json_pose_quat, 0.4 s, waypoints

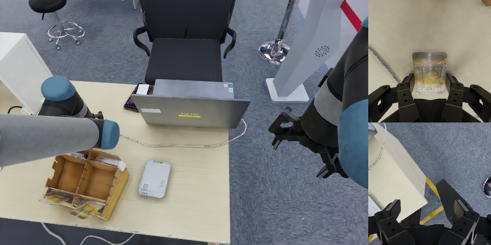R 322 -244 320, -1 -1 -100, -64 -77 1, 85. L 567 361 18, 19 10 -98, -47 88 0, 50. Camera 112 -34 719, 58 4 -81, 5 -100 -1
{"right": {"position": [0.322, -0.244, 0.320], "rotation": [0.006, 0.941, -0.338, -0.003], "gripper": 0.085}, "left": {"position": [0.567, 0.361, 0.018], "rotation": [0.103, -0.241, 0.965, 0.024], "gripper": 0.050}}

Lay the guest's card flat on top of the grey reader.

{"left": {"position": [0.564, 0.361, 0.020], "rotation": [0.103, -0.241, 0.965, 0.025], "gripper": 0.044}}
